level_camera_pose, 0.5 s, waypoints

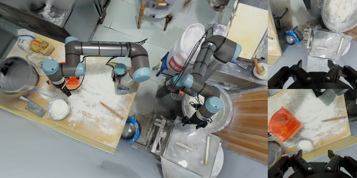R -484 913 141, -23 94 -26, 70 -3 -71, 88. L 388 954 -103, -9 88 -47, 98 -1 -21, 88. Camera 1379, 0 99 17, 100 0 0
R379728285477594474570497429088 L597738224491588453598499479088

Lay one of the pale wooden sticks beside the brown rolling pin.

R348726328479597489533496406088
